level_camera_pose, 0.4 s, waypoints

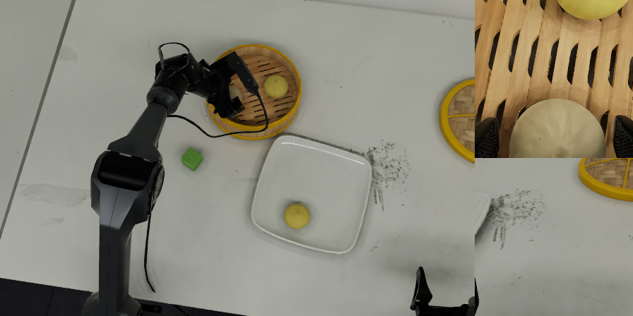R 387 899 108, 7 40 91, 100 -1 -7, 100. L -12 975 519, 44 87 23, 46 0 -89, 66. Camera 1024, 0 94 35, 100 0 0
R597725277507540591600499493100 L497744380544587523546500411066

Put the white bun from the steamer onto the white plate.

L497744380544587523546500411035
